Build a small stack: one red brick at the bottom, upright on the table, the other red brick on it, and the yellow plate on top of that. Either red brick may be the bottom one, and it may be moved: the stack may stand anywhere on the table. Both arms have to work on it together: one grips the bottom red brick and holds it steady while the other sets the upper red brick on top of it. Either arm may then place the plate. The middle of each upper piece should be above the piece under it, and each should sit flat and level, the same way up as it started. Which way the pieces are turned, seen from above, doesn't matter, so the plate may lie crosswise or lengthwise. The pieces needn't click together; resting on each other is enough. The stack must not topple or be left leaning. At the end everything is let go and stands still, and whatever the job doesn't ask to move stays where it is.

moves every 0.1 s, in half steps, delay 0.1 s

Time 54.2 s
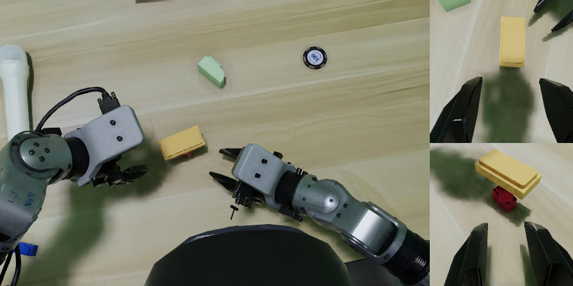C578 R500666280420546538544502590030e572637235 L475654283557579523539499408051e430618232

hold
hold
hold
hold
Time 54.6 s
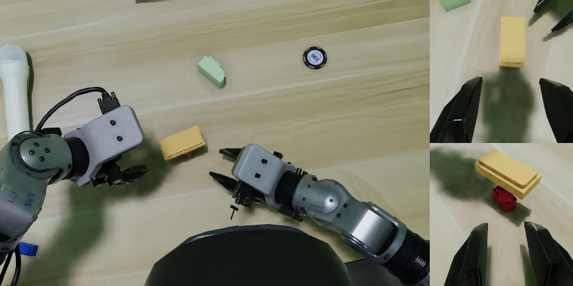C578 R500666280420546538544502590030e572637235 L475654283557579523539499408051e430618232

done
